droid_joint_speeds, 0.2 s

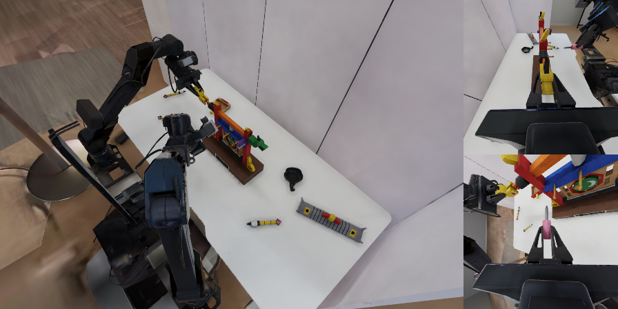R joints 56 110 -65 -8 -15 62, 303 35 215, 65 48 -58, 2 -78 -63, 15. L joints 2 146 -138 89 -76 98, 424 189 236, 1 -96 -27, -100 -1 0, 21. Camera 30 -471 900, 37 43 -82, 76 -65 0

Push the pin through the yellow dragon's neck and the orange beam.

[0.17, 0.38, -0.60, 0.13, -0.22, 0.14, 1.00, 0.00, 0.00, 0.00, 0.00, 0.00, 0.00, 1.00]
